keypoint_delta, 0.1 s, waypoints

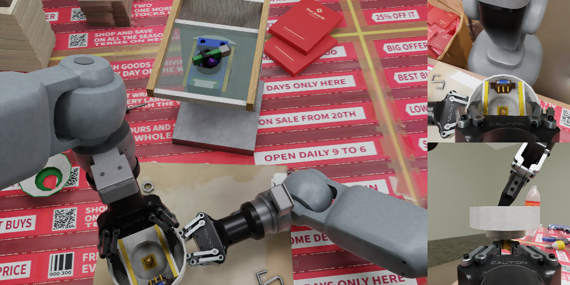R -100 756 221, -91 -4 -41, -41 -9 91, 15. L -98 703 207, 17 91 -38, -91 0 -41, 72. Camera 840, 0 86 51, 100 0 0

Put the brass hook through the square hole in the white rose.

R500500499494498515506500488 L500503501513500506486500493
